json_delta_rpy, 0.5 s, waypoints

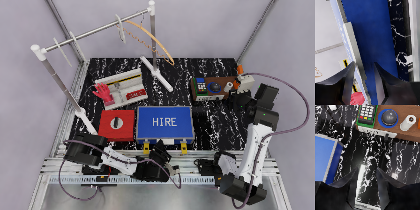R 244 -323 271, 79 21 -58, 26 -96 1, 31. L 96 -5 78, 76 -51 -41, -34 23 -91, 32. Camera -171 12 947, 50 0 -86, 0 -100 0

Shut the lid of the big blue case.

{"right": {"position": {"x": 0.0, "y": 0.1, "z": 0.1}}, "left": {"position": {"x": -23.6, "y": 2.9, "z": 5.2}, "rotation": {"roll": 1.3, "pitch": 0.4, "yaw": 0.3}, "grip": 0.35}}
